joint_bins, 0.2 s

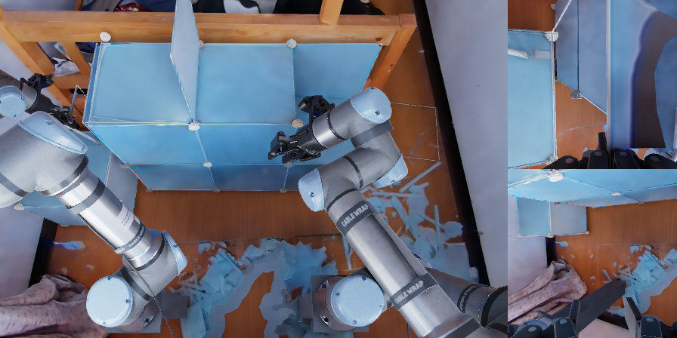R joints -62 -70 -124 -59 120 33, 354 -116 931, 0 57 -82, -1 -82 -57, 44. L joints -46 -125 -84 -78 74 45, 585 581 700, 0 -39 -92, 1 -92 39, 4. Camera -34 -52 1794, 38 0 -93, 0 -100 0

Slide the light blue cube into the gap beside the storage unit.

128 128 128 128 128 128 128 126 123 136 125 127 126 1
